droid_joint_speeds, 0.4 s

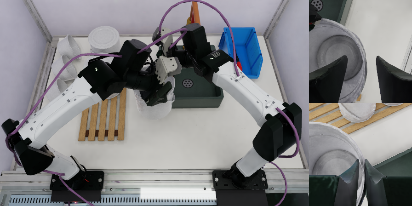R joints 33 93 86 -26 -28 -16, 342 -1 272, 37 80 -48, 91 -42 0, 7. L joints -50 86 93 -49 18 16, 215 -19 297, 23 -74 -63, -96 -29 -1, 40. Camera -171 1 943, 48 1 -88, 0 -100 -1

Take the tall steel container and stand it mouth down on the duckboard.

[0.00, 0.00, 0.00, 0.00, 0.00, -0.01, 1.00, 0.01, -0.03, -0.17, 0.14, 0.01, 0.01, 0.55]
